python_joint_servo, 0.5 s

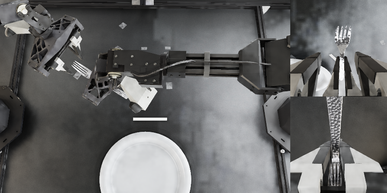R joints -6 37 -28 -10 64 -152, 90 116 109, 17 27 -95, -86 52 -1, 8. L joints 36 -14 35 -20 62 -104, 123 187 155, -17 -30 -94, 86 -52 1, 42. Camera -165 9 796, 29 -1 -96, 0 -100 1
right.servo_j([-0.105, 0.646, -0.482, -0.169, 1.119, -2.649])
right.gripper.move(0.008)
left.servo_j([0.625, -0.237, 0.617, -0.347, 1.078, -1.824])
left.gripper.move(0.042)

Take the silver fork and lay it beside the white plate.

right.servo_j([-0.103, 0.646, -0.482, -0.172, 1.119, -2.649])
right.gripper.move(0.000)
left.servo_j([0.596, -0.173, 0.644, -0.363, 0.982, -1.811])
left.gripper.move(0.043)
